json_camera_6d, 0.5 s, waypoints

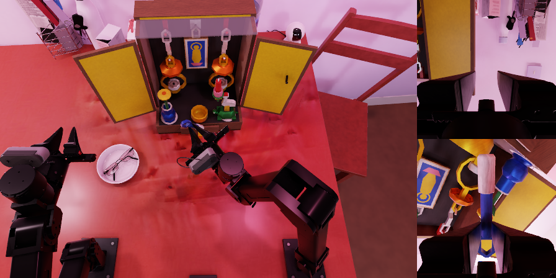R -47 -35 794, -59 -76 26, -72 65 25, 14. L -345 -17 641, -1 -82 57, -100 2 0, 30. Camera 861, 2 -43 -90
{"right": {"position": [-0.047, -0.035, 0.794], "rotation": [0.356, 0.044, 0.933, -0.722, 0.647, 0.245], "gripper": 0.014}, "left": {"position": [-0.345, -0.017, 0.641], "rotation": [0.010, 0.572, 0.820, -1.000, 0.016, 0.001], "gripper": 0.030}}

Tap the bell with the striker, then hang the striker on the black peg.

{"right": {"position": [-0.048, -0.042, 0.799], "rotation": [0.358, 0.045, 0.933, -0.721, 0.648, 0.245], "gripper": 0.000}, "left": {"position": [-0.345, -0.017, 0.641], "rotation": [0.010, 0.572, 0.820, -1.000, 0.016, 0.001], "gripper": 0.030}}
